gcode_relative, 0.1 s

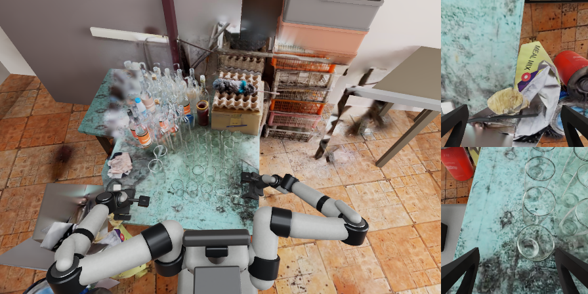R 321 -132 191, 2 70 -71, 100 -3 0, 74. L 241 384 197, 1 -1 -100, -100 2 -1, 89. Camera -185 5 1291, 56 -3 -83, -4 -100 1

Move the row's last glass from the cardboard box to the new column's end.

T1 G91 G1 X0.2 Y-0.1 Z0.6 A0.0 B0.0 C0.0 S75.0
